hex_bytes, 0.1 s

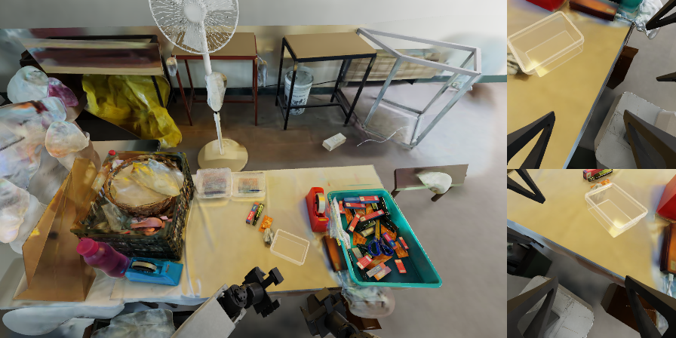R 197 873 135, -38 67 64, 85 -1 52, 89. L 55 870 177, 56 77 31, 49 -1 -87, 89. Base. Camera 961, 0 78 63, 100 0 0

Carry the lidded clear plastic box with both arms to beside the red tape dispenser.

80080080080080080003980080080080080080001D83F803800
